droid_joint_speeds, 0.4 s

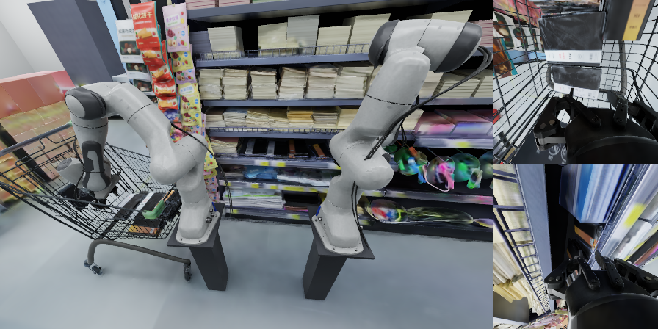R joints -83 9 49 -163 124 126 94, 422 -394 87, 86 28 -43, -41 -15 -90, 35. L joints 74 38 7 -118 -46 153 35, 104 877 -48, 25 3 -97, -97 10 -24, 80. Camera -526 -7 689, 80 11 -58, 10 -99 -6

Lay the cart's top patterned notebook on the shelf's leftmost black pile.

[-0.26, -0.08, -0.22, 0.08, -0.98, -0.29, 0.29, 0.60, 0.07, 0.29, -0.10, 0.18, -0.10, 0.11, 0.11, 0.00]
